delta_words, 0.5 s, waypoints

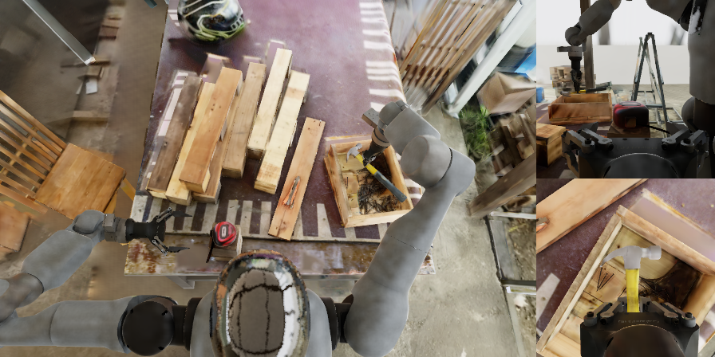R 375 1134 601, -1 100 2, 78 -1 62, 18. L -227 1049 312, 99 10 0, 0 -1 -100, 101. Camera 1282, 1 90 43, 100 -1 0

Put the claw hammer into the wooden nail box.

R left 3 down 27 away 6 tipleft 1 close 16 L right 0 tipaway 0 open 1
